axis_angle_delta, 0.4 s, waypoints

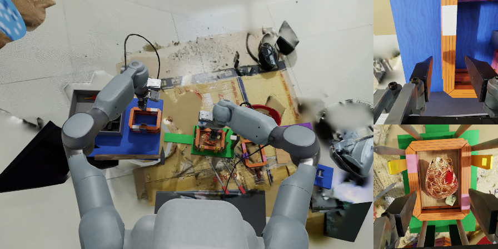R 504 -83 150, 0 9 -100, 100 -5 0, 64. L 595 242 229, -5 0 -100, -100 1 5, 38. Camera 71 31 1518, 33 1 -95, 6 -100 1

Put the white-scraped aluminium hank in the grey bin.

right position: 0.0 0.0 0.0; gripper: 6.3
left position: -0.3 -0.1 -3.3; rotation: -0.12 0.89 0.44 0.3; gripper: 3.8
